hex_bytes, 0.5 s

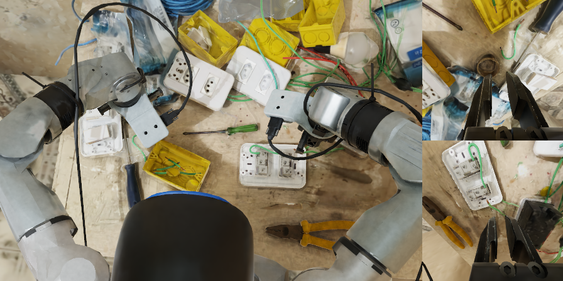R 174 791 250, 0 100 -1, 41 1 91, 12. L -135 822 303, 3 100 -2, -82 1 -57, 17. Camera 883, 0 95 30, 100 0 0

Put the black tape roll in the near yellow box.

800800800800800800DEE7FE7FD7FF8067FC7FDC9B
